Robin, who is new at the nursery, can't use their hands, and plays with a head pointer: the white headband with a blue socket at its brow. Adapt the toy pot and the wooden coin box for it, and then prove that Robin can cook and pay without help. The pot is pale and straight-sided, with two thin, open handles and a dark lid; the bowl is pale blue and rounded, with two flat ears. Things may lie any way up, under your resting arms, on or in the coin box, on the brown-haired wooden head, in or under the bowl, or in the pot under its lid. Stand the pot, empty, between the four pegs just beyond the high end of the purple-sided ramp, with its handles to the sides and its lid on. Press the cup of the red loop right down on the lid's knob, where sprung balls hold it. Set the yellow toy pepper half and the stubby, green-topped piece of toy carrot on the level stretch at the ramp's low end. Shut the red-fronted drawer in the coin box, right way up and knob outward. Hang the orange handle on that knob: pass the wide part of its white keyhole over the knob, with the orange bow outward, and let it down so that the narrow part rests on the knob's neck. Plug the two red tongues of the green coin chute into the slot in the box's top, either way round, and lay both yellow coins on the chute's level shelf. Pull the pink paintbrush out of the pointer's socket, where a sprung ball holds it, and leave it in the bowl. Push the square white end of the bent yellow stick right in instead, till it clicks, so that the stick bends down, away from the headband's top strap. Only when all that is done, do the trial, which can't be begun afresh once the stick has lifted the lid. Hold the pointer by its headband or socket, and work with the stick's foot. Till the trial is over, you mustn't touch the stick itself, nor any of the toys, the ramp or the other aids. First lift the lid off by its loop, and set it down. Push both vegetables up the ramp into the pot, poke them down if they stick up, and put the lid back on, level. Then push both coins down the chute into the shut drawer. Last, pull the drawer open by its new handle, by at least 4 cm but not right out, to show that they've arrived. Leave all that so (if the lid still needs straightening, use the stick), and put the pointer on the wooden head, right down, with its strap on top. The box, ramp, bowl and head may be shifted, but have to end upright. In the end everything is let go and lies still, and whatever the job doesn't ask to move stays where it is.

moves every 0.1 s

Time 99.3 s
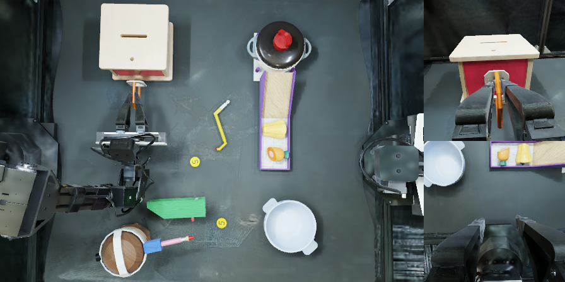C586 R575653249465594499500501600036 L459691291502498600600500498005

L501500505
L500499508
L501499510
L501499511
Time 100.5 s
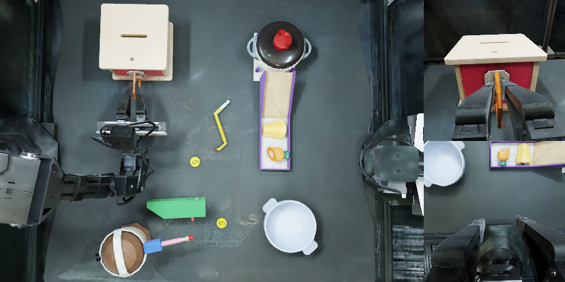C586 R575653249465594499500501600036 L459692297502498600600499498005

L501510500
L501511500
L501508499
L502505498
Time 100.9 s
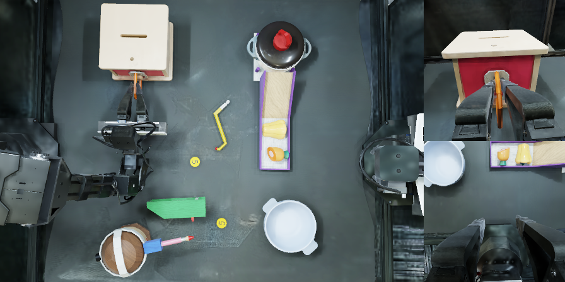C586 R575653249465594499500501600036 L459695297503498600600500497005

L501503499
L501503499
L502502499
L501502499
L501501499
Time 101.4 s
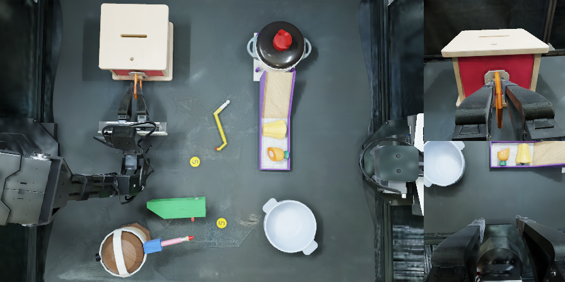C586 R575653249465594499500501600036 L459695297502498600600499498005

hold
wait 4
L500500500500500500514
L499500500500500500512
L500499500500500500509
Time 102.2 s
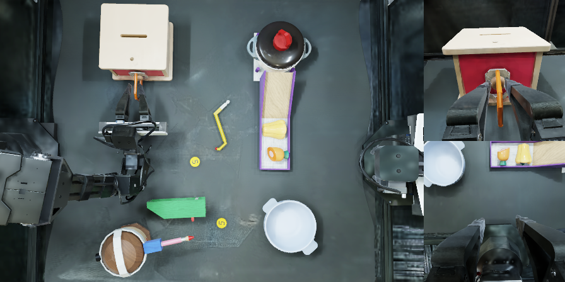C586 R575653249465594499500501600036 L458696297501499600600499499016

L500498500
L500498490
L500498481
L502498469
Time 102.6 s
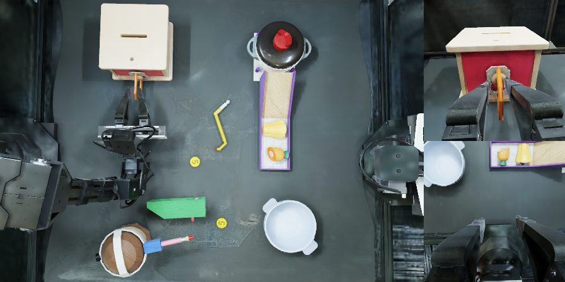C586 R575653249465594499500501600036 L458696293501499600600499499017

L502499463
L501499475
L500499488
L499499498
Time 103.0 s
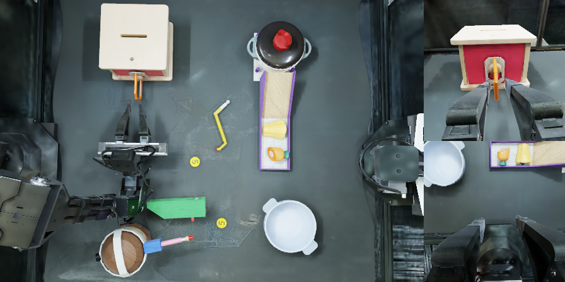C586 R575653249465594499500501600036 L459696285502499600600498498017

hold
hold
hold
hold
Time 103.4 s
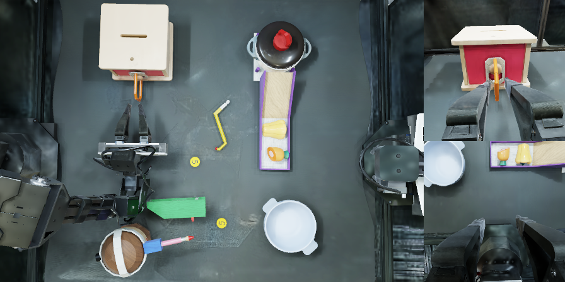C586 R575653249465594499500501600036 L459695285502499600600499498017

hold
hold
L503485499500500501506
L505469499500501501506
L505450499
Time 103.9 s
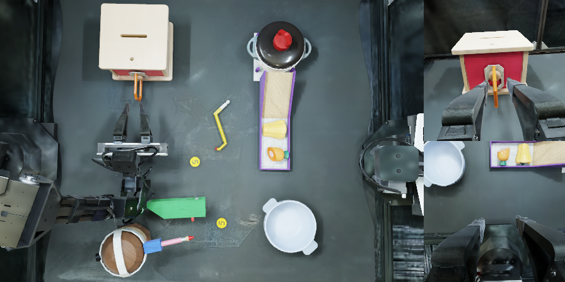C586 R575653249465594499500501600036 L460689285502499600600501498022

L503440501
L496442503500498501500
L491448505499497504500
L486471507495493513500
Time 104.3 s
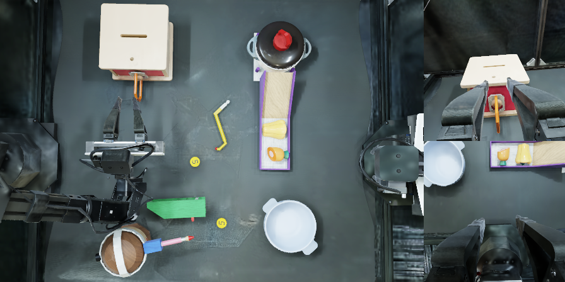C586 R575653249465594499500501600036 L459671285500501600600506500022

L482489509492489521500
L479508508487486529500
L480516506484485532500
L480521502480486534500
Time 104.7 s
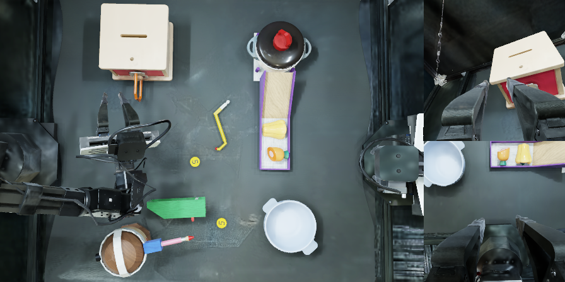C586 R575653249465594499500501600036 L451673287480512597588545512022

L481525499477487535500
L482527496473488534500
L483527494471489533500
L485526491469491531500
